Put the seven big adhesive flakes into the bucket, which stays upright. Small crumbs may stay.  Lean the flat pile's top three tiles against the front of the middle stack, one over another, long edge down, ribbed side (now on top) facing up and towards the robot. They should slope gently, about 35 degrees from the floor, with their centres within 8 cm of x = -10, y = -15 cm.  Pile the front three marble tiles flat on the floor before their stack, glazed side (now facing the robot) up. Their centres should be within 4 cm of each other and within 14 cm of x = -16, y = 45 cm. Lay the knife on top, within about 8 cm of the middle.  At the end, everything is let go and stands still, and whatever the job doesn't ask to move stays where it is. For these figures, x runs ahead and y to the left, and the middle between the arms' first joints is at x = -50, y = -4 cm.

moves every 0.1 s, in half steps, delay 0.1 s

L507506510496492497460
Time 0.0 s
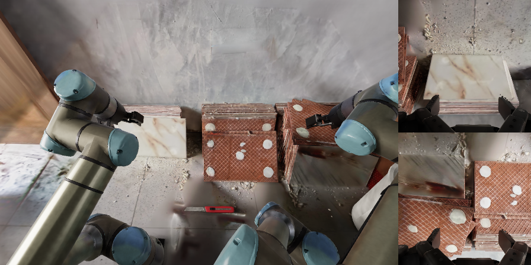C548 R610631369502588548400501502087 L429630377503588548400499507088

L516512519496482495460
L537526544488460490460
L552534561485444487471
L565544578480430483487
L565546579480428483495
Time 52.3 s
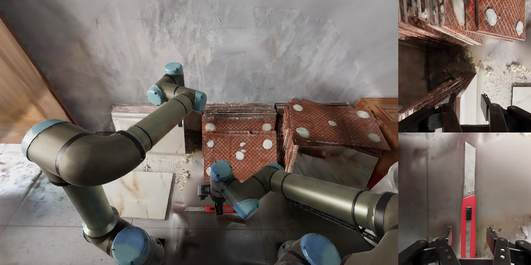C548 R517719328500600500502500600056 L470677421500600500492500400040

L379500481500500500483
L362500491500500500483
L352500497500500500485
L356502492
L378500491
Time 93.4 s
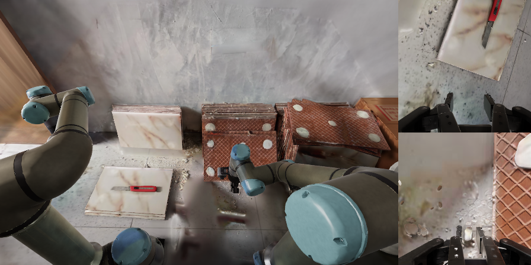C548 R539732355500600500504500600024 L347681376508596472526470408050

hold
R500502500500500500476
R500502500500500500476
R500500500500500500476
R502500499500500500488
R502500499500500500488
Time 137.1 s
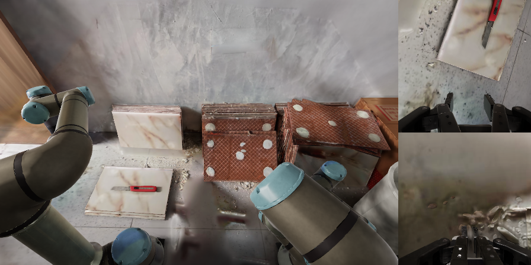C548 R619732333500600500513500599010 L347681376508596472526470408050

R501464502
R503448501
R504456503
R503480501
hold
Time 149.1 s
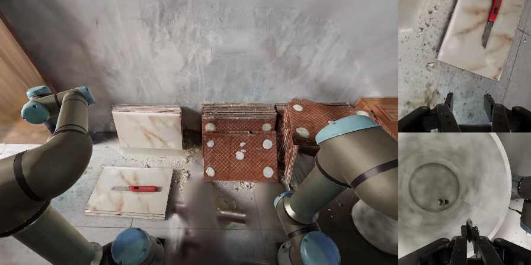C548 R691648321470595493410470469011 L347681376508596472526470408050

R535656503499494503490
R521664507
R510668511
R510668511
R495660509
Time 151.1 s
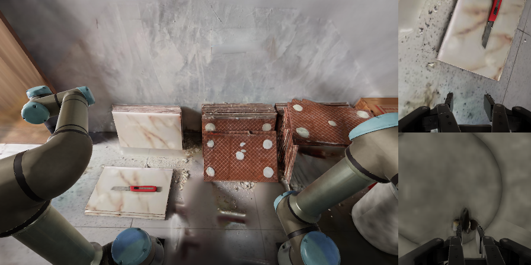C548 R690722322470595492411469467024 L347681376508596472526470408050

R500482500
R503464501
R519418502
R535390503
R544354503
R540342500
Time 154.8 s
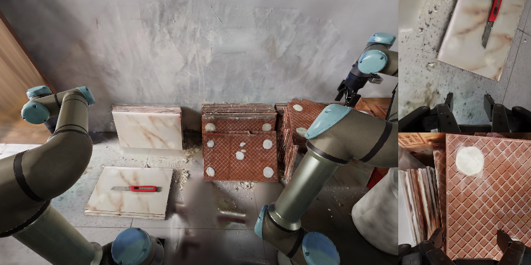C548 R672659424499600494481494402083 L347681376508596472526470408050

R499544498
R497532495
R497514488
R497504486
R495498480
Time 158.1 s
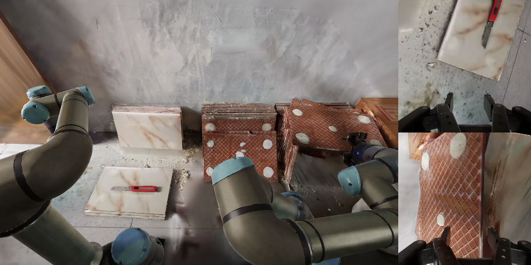C548 R650663369515566574487575436059 L347681376508596472526470408050

R508538539
R509530536
R504518527
R503498516
R503486512
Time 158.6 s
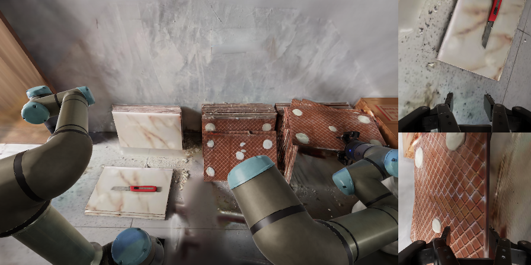C548 R651668376516566574486575436059 L347681376508596472526470408050

R503466505
R502456504
R503424505
R503402510
R503390510500500500478
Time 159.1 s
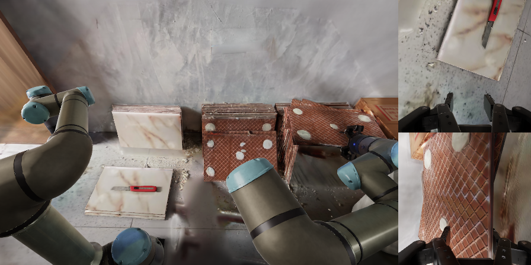C548 R652656377515566573486575435060 L347681376508596472526470408050

R501400506500500500478
R505402520500500500478
R507400537501500497493
R508416545
R508436539
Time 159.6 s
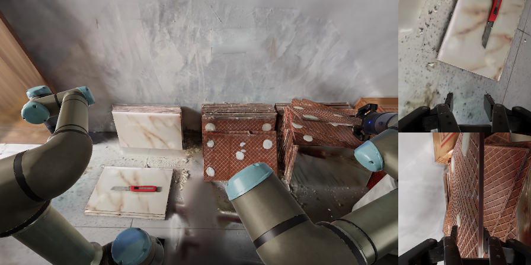C548 R653634383516566573486575435038 L347681376508596472526470408050

R507458528
R506468522
R504484507500500500462
R501490502500500500462
R501496497500500500463
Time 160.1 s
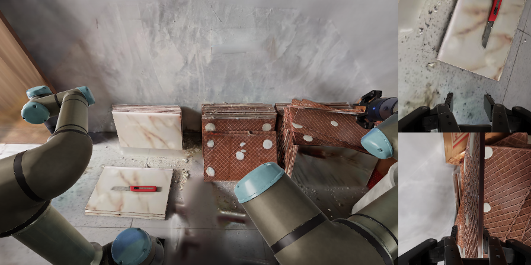C548 R654628387516566573486575435022 L347681376508596472526470408050

R502496499500500500477
R502498499500500500492
R500496500500500500492
R500496500500500500492
R500498500
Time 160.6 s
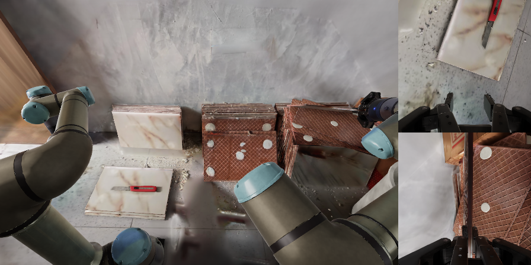C548 R654627386516566573486575435008 L347681376508596472526470408050

R501498502
R501500502
R503486510494500501492
R504474518488500503492
R503446538474496506492
R503428552463492507492
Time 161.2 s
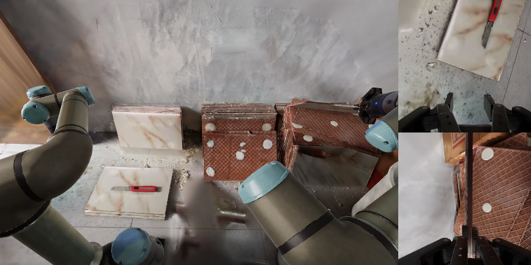C548 R654623389514571569485570430008 L347681376508596472526470408050

R487426542463468502492
R473440522470448499492
R457454503479428497492
R453454503480426496492
R445466498482424495492
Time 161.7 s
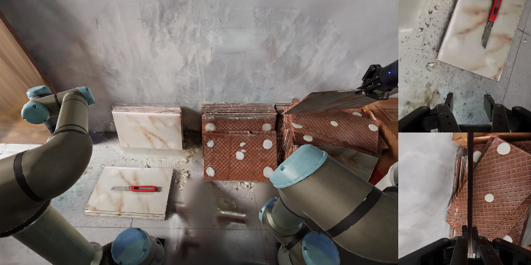C548 R648609395492586550517551416008 L347681376508596472526470408050

R442472495484424494492
R437484489488422493492
R433488486489422492492
R430494485491422491492
R430492485491422491492
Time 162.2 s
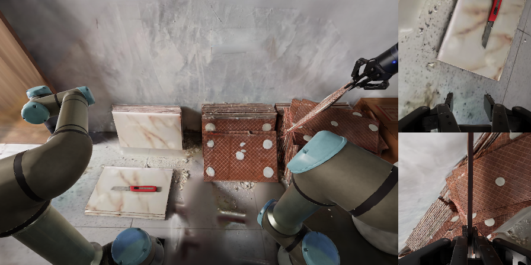C548 R634605392472592529567540437008 L347681376508596472526470408050

R427500482494422492492
R421506480494420492492
R414522475495422494492
R408528471496420495492
R398546463496422497492
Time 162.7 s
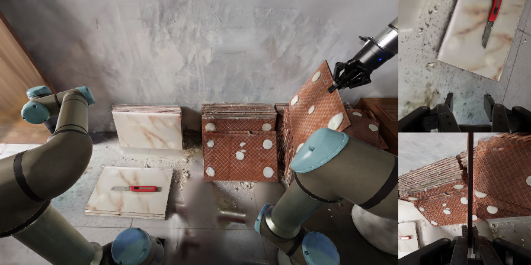C548 R616608388467594505593533487008 L347681376508596472526470408050

R391554460499420498492
R384566454499422498492
R384570454500420500492
R382578455500422500492
R385584460500420500492
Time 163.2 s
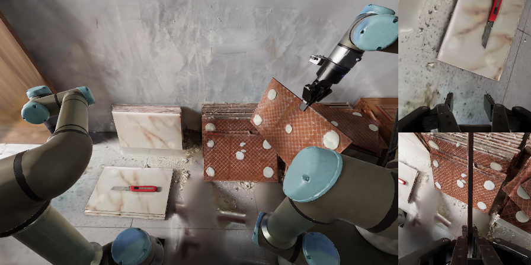C548 R591622378471595485583533545008 L347681376508596472526470408050

R387594468498422501492
R389602474498424501492
R395610485498428501492
R400616491498430501492
R405620497496432502492
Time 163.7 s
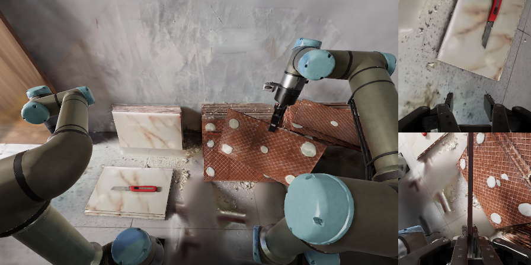C548 R566645374485594471544533584008 L347681376508596472526470408050

R410624497496434500492
R429618506496446500492
R445610511494458501492
R471582514494474501492
R480562510494484501492
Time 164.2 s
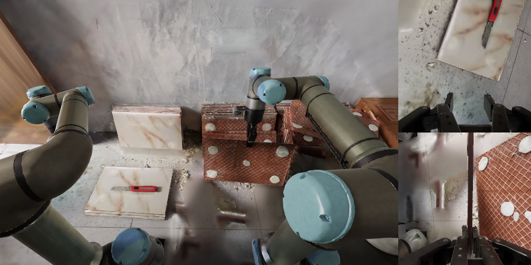C548 R551671376497593464508536593008 L347681376508596472526470408050

R495530503497492499492
R497514499
hold
hold
hold
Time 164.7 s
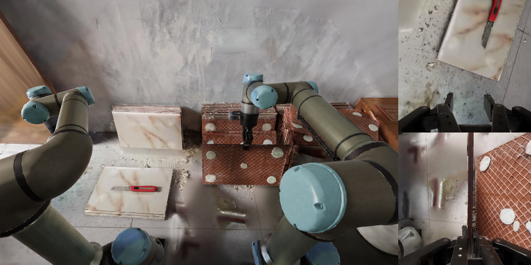C548 R550674376498593463505537593008 L347681376508596472526470408050

hold
R499510498499502503492
R500522500
R499526503
R501522502
R500514500498500501525
R501508497498500501525
R502512517502500499525
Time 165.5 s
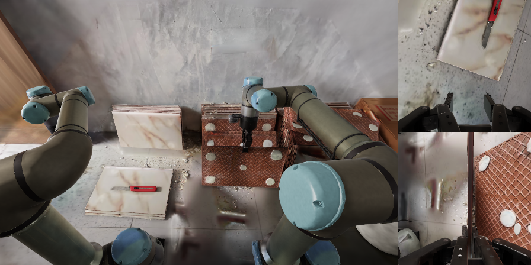C548 R550678376497593462505538593017 L347681376508596472526470408050

R503518534503500496516
R504530558507500496500
R504536567508500498500
R505546573513500500500
R505550573515500499500
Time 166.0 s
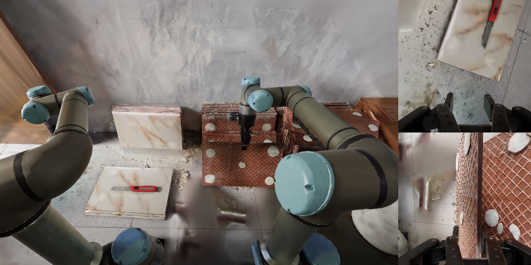C548 R551685388498595468505532595033 L347681376508596472526470408050

R505548564515500499500
R505544556513500498500
R504534540511500499500
R503528534508500498500
R502512521
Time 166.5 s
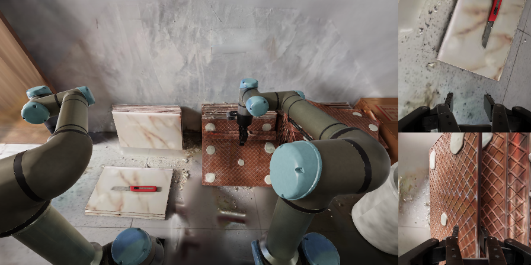C548 R551693400499598479505521598034 L347681376508596472526470408050

R501498515
R501480511
R502472508
R503480505
R501492502
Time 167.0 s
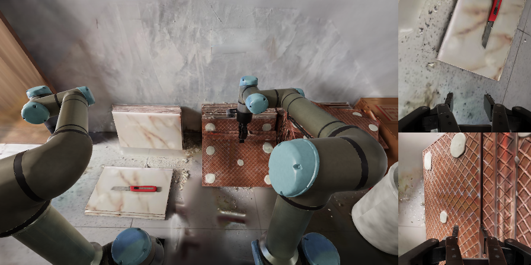C548 R552689403499598479505521598034 L347681376508596472526470408050

hold
hold
R503484501500506500500
R504466503500510500500
R512422507502528499500
R519392511502542499500
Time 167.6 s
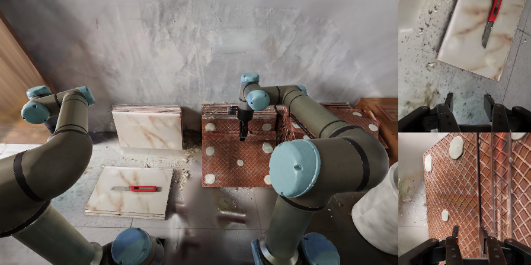C548 R552684403498598479512521597034 L347681376508596472526470408050

R544384517505572496540
R562400517505588493540
R581426516507604488540
R586438516507606488538
R590448516507610488526
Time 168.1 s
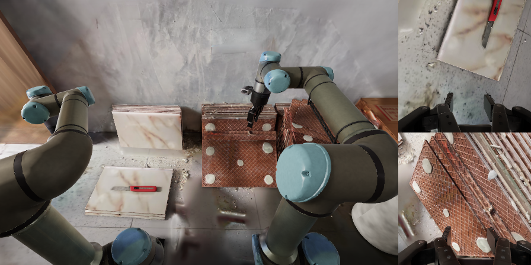C548 R566662407493599487572514568070 L347681376508596472526470408050

R592448515507610488513
R593448517506608486500
R595448516506608486500
R603458519505608487500
R610464520504610489500
